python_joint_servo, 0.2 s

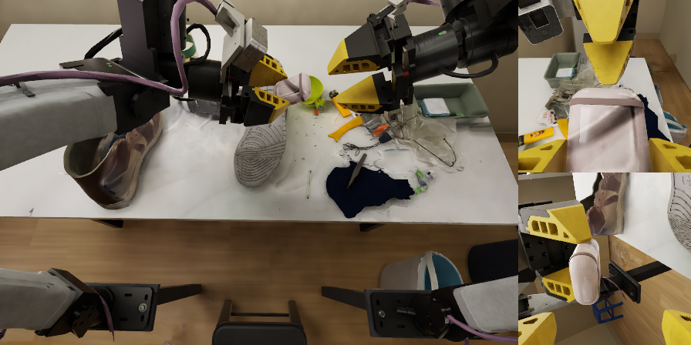R joints 9 100 91 -68 -63 18, 320 -110 258, -4 90 -44, -5 -44 -90, 60. L joints -29 96 66 6 58 20, 317 -23 243, 2 -98 -22, -100 -3 2, 45. Camera 57 2 542, 39 1 -92, 2 -100 -1
right.servo_j([0.153, 1.739, 1.584, -1.193, -1.107, 0.318])
right.gripper.move(0.060)
left.servo_j([-0.500, 1.680, 1.148, 0.105, 1.006, 0.346])
left.gripper.move(0.045)

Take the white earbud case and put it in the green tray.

right.servo_j([0.182, 1.693, 1.540, -1.088, -1.121, 0.394])
right.gripper.move(0.059)
left.gripper.move(0.041)
